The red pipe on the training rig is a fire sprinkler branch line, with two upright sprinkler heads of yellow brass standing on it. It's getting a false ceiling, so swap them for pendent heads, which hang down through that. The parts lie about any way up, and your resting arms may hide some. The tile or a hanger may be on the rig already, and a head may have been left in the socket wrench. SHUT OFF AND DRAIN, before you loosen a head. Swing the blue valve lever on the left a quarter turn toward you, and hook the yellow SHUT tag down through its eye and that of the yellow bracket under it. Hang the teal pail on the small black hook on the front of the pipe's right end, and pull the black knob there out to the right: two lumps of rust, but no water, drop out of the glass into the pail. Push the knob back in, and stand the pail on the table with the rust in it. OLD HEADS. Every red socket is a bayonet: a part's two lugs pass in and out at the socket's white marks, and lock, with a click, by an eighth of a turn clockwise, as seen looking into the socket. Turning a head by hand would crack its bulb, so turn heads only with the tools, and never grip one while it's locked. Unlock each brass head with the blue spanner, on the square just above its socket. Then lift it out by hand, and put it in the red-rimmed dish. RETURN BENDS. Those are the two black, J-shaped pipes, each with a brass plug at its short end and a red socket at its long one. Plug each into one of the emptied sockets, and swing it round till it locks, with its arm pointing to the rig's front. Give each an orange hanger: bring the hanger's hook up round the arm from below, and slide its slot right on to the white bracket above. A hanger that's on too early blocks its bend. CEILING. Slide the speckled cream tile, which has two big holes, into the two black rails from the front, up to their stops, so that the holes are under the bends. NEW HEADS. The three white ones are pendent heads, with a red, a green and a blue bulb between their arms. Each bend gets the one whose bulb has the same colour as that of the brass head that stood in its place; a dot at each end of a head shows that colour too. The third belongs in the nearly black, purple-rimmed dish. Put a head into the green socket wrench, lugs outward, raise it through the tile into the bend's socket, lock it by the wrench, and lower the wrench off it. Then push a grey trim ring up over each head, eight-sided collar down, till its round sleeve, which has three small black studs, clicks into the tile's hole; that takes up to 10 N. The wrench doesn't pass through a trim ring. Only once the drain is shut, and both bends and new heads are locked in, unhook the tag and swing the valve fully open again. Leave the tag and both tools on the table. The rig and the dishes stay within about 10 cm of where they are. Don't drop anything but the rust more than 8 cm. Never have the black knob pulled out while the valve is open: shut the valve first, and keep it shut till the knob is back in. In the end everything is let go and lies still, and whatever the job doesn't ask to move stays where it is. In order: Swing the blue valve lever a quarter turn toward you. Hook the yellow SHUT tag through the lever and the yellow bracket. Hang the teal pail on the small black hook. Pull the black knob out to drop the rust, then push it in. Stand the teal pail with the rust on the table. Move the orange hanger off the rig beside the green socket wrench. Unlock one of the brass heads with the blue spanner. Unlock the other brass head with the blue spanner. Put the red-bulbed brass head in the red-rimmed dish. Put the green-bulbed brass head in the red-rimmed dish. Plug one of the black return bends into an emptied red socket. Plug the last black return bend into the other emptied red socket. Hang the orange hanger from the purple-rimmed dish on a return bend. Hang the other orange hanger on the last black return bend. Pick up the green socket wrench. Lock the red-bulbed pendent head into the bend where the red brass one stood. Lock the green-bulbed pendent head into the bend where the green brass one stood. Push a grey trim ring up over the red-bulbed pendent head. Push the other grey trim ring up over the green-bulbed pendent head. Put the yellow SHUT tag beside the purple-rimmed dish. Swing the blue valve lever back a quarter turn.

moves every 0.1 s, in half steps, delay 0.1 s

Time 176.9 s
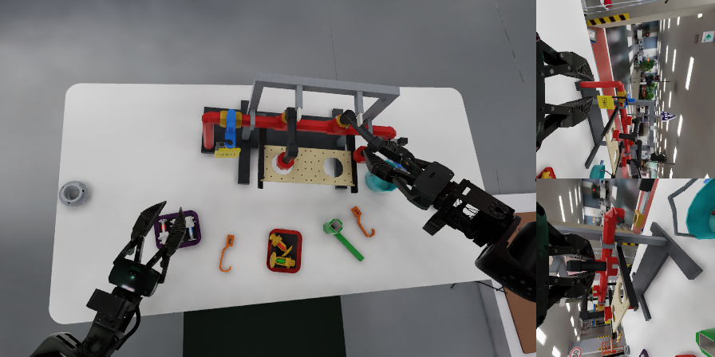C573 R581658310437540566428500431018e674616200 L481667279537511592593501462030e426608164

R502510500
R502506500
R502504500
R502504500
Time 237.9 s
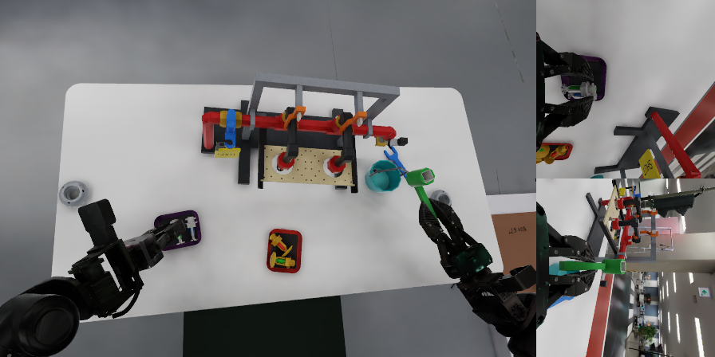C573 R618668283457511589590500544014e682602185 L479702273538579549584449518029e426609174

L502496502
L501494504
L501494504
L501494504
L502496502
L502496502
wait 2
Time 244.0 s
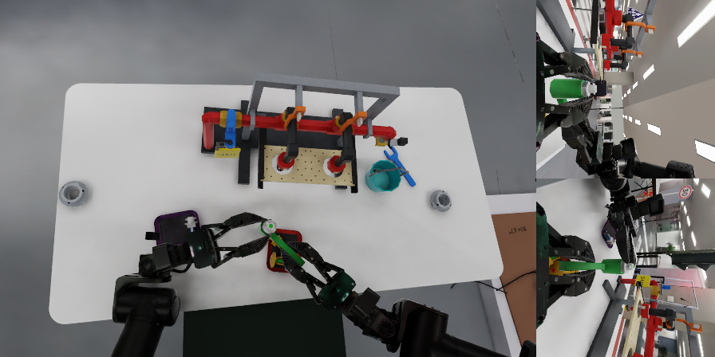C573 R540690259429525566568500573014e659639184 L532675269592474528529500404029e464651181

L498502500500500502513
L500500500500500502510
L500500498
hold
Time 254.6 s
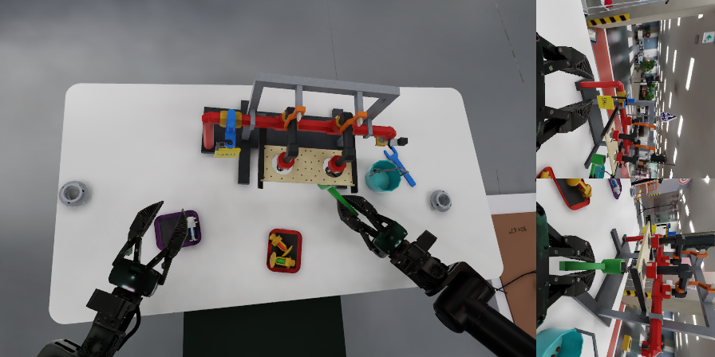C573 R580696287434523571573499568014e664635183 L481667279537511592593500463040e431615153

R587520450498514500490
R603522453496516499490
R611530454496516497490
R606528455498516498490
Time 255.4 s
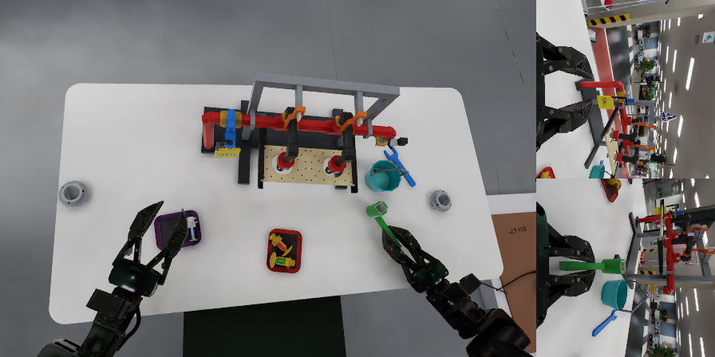C573 R613706270447525581584500554014e670627171 L481667279537511592593500463040e431615153

R516524499
R508518502
R501506504
R501500504
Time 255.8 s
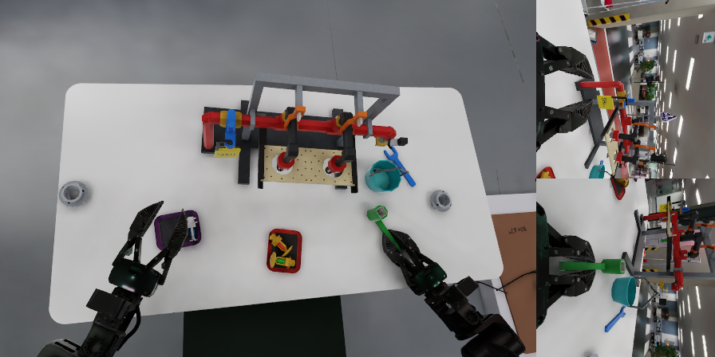C573 R616711269449525582585501553014e667631169 L481667279537511592593500463040e431615153

R502498502
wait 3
R502500502500500500514 L470526519493506513505
R502500502500500500514 L438550535485512526505
R502498500500500500512 L407558547482512531509
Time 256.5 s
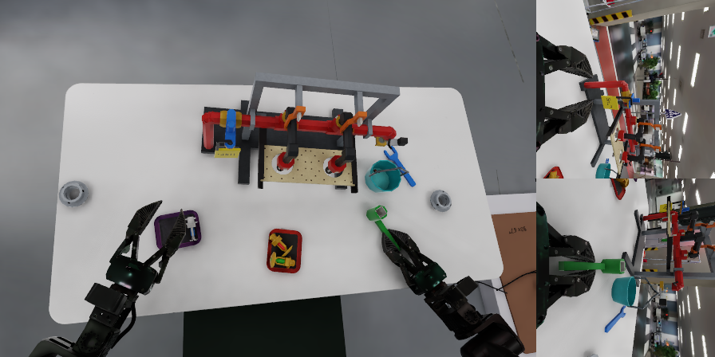C573 R616711269448525582585501553018e667631169 L478671280540517590591504459042e430614156

R502500498500500500505 L401558548480512531507
R508496489 L392562544476508528510
R514494478 L386562541477504524507
R520486471 L381556528476500518509
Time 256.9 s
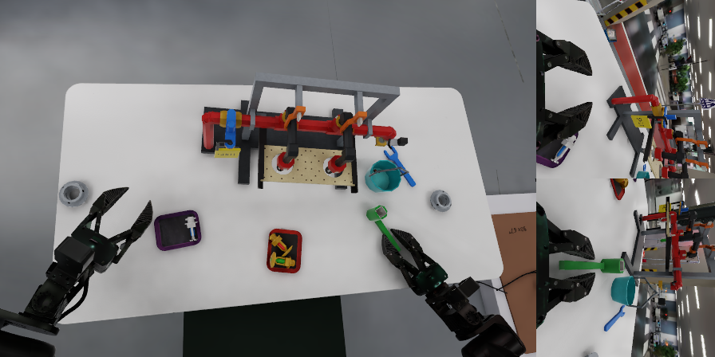C573 R617710268448525582585501553026e667630168 L458685288542541581585514449052e427610165

R524476472500502500500 L379550517473498511506
R520456492502502500500 L373542502472496507507
R514444511504502501500 L371532492473492505500
R505422546506504503500 L383524482475492503500
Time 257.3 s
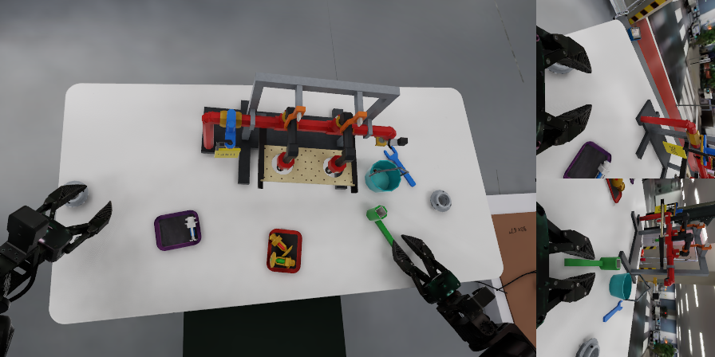C573 R621703265449524583585500552026e672624168 L434696289538560571584509447060e427612171

R497410567506504503500 L400516479480492500500
R487396569509504504500 L430512484486494499500
R484392562511506506500 L451508489490496498500
R484402542509506506500 L478504496
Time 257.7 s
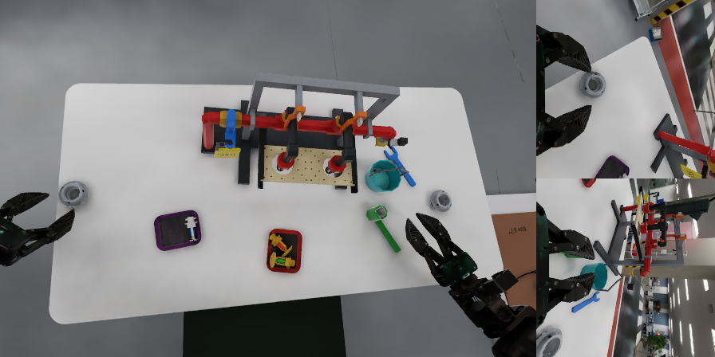C573 R621685278453518586588500548026e678614173 L417699285536569563586502449062e427613175

R485416526509506504500 L490502500
R486440510507504503500e509476504
R488458500506502503500 L500504498
R494482497 L500504498
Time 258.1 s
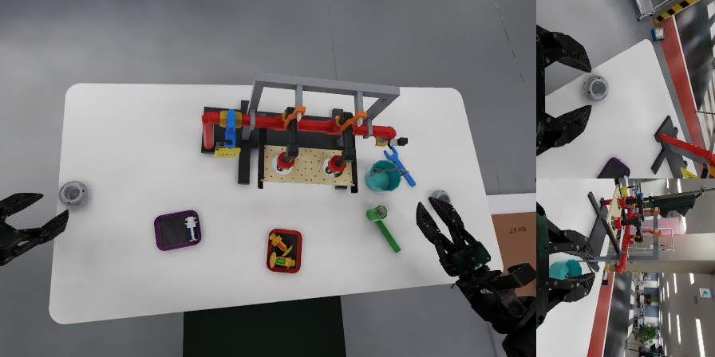C573 R619669284456511589590499544026e681607176 L414699285535570563587501450062e428613177

R494494497 L500504498
hold
hold
hold
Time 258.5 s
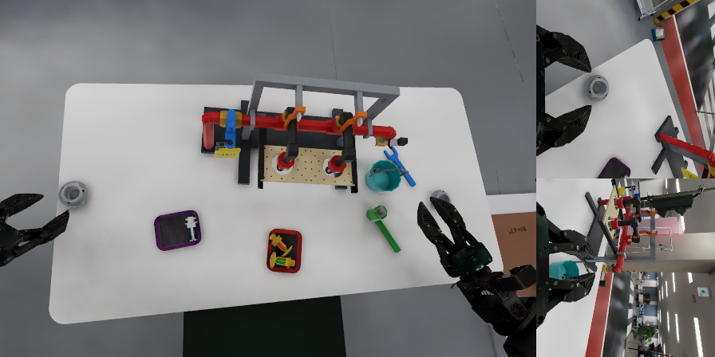C573 R618668283456511589590500544026e681606176 L414700284535570562587501450062e428614177

hold
L508516514
L513530527500504500500
L518532532
L514524535502502500500
L509514526
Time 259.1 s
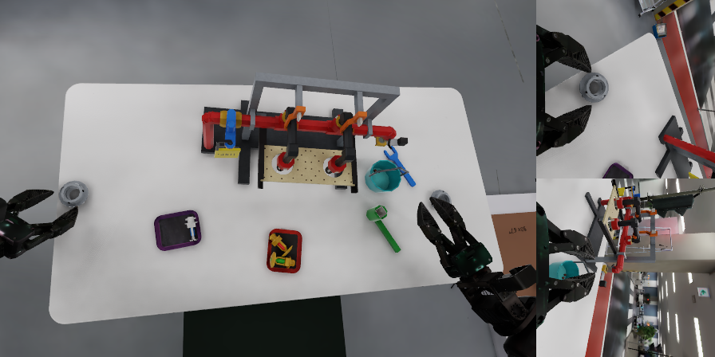C573 R618667283456511589590500544026e681606176 L417706288537570561585501448062e431620182

L507508518
L502504511
L503504507
L501502504500500498464
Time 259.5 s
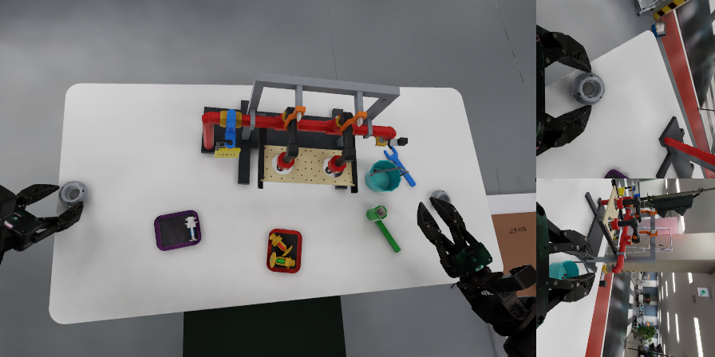C573 R618667283456511589590500544026e681606176 L418708291537570561585501448062e434623186

L502500502500500498464
L500498502502500500472
L500500500502500502480
L500500500500500500480
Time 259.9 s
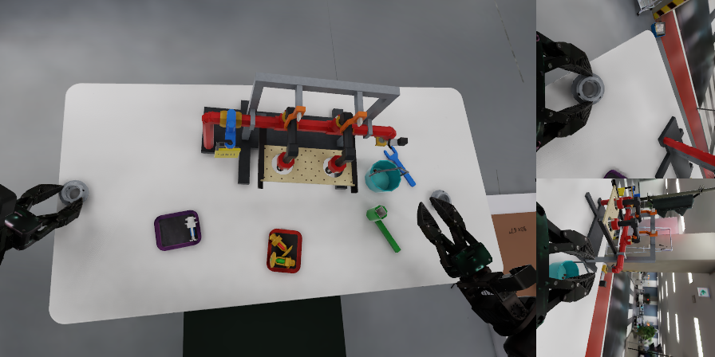C573 R618667283456511589590500544026e681606176 L418708292537570561585501448047e434623186

L500500500500500500480
L498484502
L500468500
L498456500
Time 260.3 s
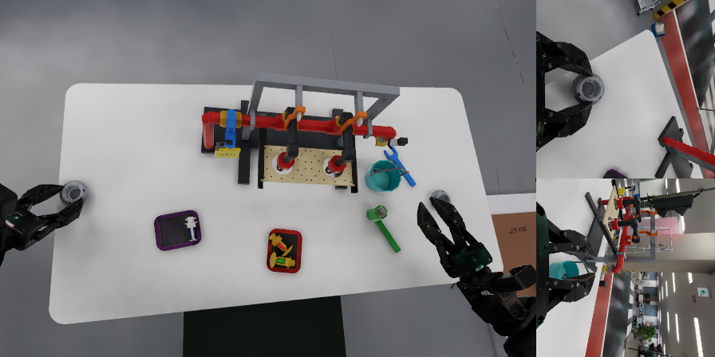C573 R618667283456511589590500544026e681606176 L419707292537570561585501448047e433622185

L500456502
L500474500
L500490500
hold
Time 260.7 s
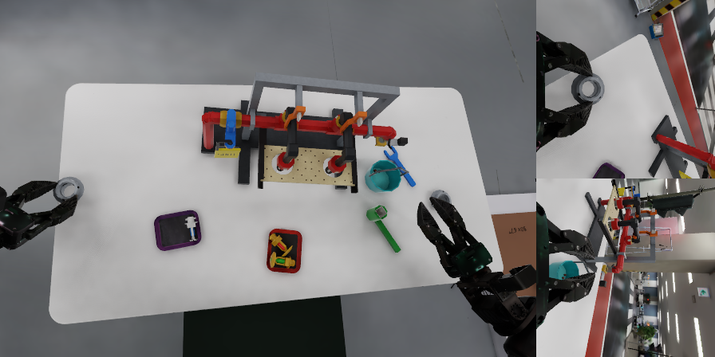C573 R618667283456511589590500544026e681606176 L418701292537570561585501448047e430618182

hold
L502498502
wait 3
R460498488502498502506 L537482499498506498490
R417494476504494503506 L576464496499514494490
R390492469503492505512 L601452495501520494490
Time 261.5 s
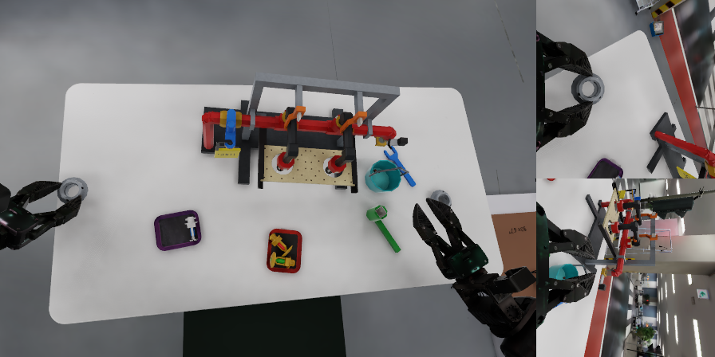C573 R613667281455510589589499545028e680608175 L423698292539569560584500445047e429616181

R384490469503492505509 L606456490499518494490
R378488466503492507513 L612454489497520493490
R376486466503492507510 L612452489499522494490
R374488466503492507513 L611448493499520494490
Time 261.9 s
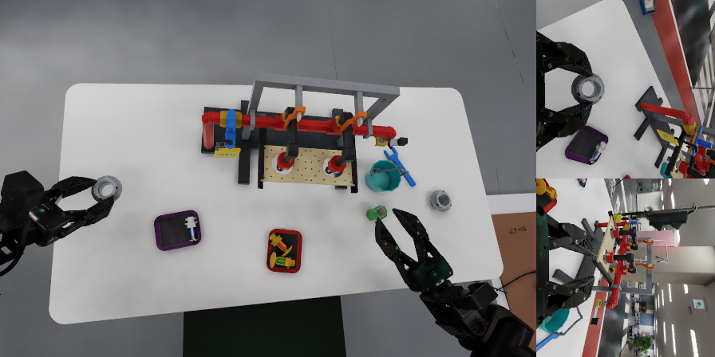C573 R589666274450507586586499551041e675619170 L445688290551567554576495435047e426609178

R374486466505490507510e444572473 L612450491499520494490
R376488466505490505513e440572474 L614448491501522494490
R380488469503492505509 L612450491501522494490
R393488471501492506510 L612450487501522496490
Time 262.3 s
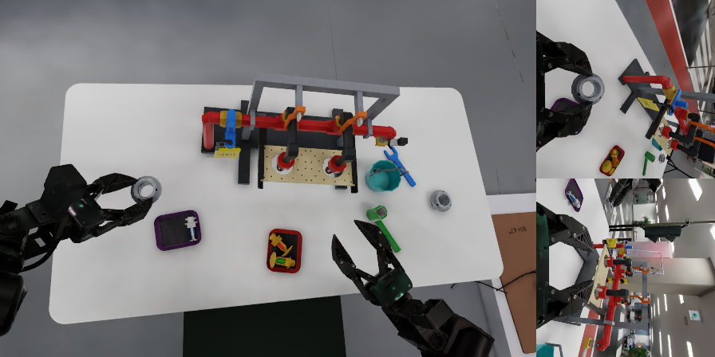C573 R564664267444503583583499556055e665633166 L468678288561566545565492425047e425606178

R407488474501494506507 L615454483501524496490
R434494483502496502507 L618454482501526496490
R454494487502496502500 L616454482502526498490
R479496494 L616454482502526498490
